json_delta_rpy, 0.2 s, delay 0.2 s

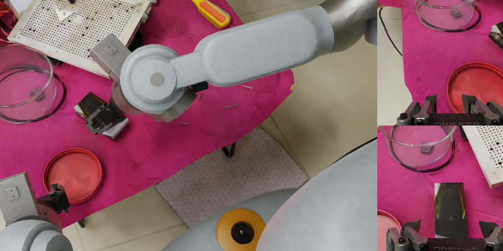R 501 130 66, 46 20 -87, 39 -92 0, 80. L 410 293 53, 64 -7 -76, -11 -99 0, 35. Camera 11 204 850, 44 -22 -87, -46 -89 0

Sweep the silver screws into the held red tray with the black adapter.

{"right": {"position": {"x": 9.6, "y": 2.2, "z": -13.4}, "rotation": {"roll": 0.0, "pitch": 0.0, "yaw": 1.0}, "grip": 0.77}, "left": {"position": {"x": 10.3, "y": -0.9, "z": -12.3}, "grip": 0.33}}
